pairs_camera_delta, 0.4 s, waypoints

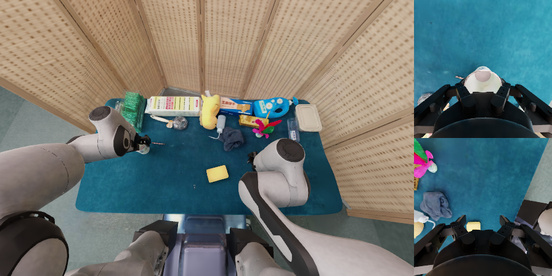R 212 155 683, -1 38 92, 24 90 -37, 85. L -355 44 794, 0 39 92, -98 20 -8, 69. Camera 853, 0 -37 -93

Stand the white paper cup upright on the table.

R: position x=+81 y=+8 z=-12 rotation rx=+0.9 ry=-0.2 rz=-1.0 grip=+1 | L: position x=-16 y=+69 z=-28 rotation rx=+1.4 ry=-1.9 rz=-3.7
